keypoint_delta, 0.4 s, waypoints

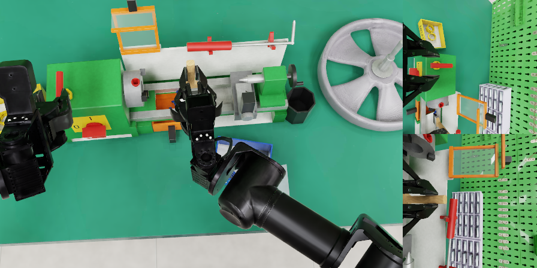R -21 913 469, -12 14 98, 99 0 12, 17. L -267 804 366, -6 63 78, 100 -1 9, 36. Camera 1089, 0 94 35, 100 0 0

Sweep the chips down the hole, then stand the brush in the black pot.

R488500497517500503484500499 L500500500504500500495500499
